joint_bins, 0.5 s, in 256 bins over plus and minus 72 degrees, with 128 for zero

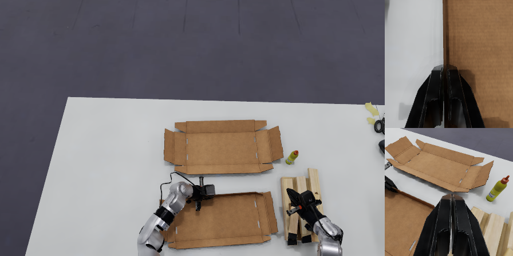R joints 12 -57 -40 -23 48 55 39, 283 -262 192, 81 40 -43, 44 -90 -1, 0. L joints -41 21 -40 21 1 27 -59, 309 -17 17, 6 -66 -75, -100 -7 -2, 2. Camera 42 37 1137, 45 2 -89, 1 -100 -2

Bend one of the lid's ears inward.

128 128 128 128 128 128 128 0 130 130 127 119 128 134 128 0
